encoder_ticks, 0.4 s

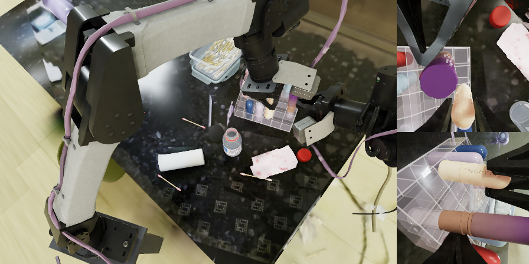R joints 18 117 48 38 -42 -110, 395 -63 67, 40 83 -39, 19 34 92, 0. L joints -35 134 119 -68 18 62, 368 -8 93, -8 -31 -95, -99 14 4, 19. Camera 52 -1 554, 39 26 -88, 28 -95 -15
2255,3376,2591,2475,1570,792,0,1652,3575,3405,1269,2249,2752,19

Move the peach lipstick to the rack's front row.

2252,3387,2580,2433,1591,798,0,1652,3572,3374,1298,2250,2753,6
